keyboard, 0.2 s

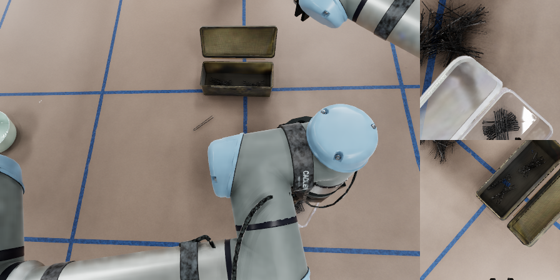R 149 524 514, 0 100 0, -60 0 80, 16. L 122 642 136, 2 100 0, 98 -2 18, 26. Camera 706, -10 92 39, 99 10 0

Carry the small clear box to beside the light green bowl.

R> x1 L> a25 r39 w2 k1 e10 l6 z8
